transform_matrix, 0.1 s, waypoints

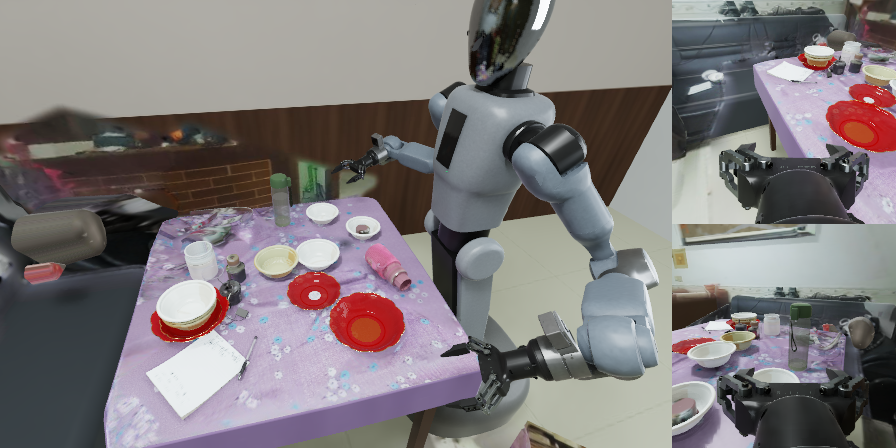R 303 -452 145, 89 37 -25, 39 -92 1, 103. L 308 450 140, 76 -32 -57, -38 -92 1, 103. Camera 605 775 773, -19 -81 -56, -97 23 0
right matrix: 0.227 0.390 0.892 0.303 0.110 -0.921 0.375 -0.452 0.968 0.013 -0.252 0.145; gripper: 0.103
left matrix: 0.530 -0.380 0.758 0.308 -0.208 -0.925 -0.319 0.450 0.822 0.012 -0.569 0.140; gripper: 0.103

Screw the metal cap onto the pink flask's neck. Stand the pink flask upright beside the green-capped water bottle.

right matrix: 0.230 0.405 0.885 0.303 0.128 -0.914 0.385 -0.450 0.965 0.025 -0.262 0.145; gripper: 0.072
left matrix: 0.530 -0.380 0.758 0.310 -0.208 -0.925 -0.319 0.443 0.822 0.012 -0.569 0.140
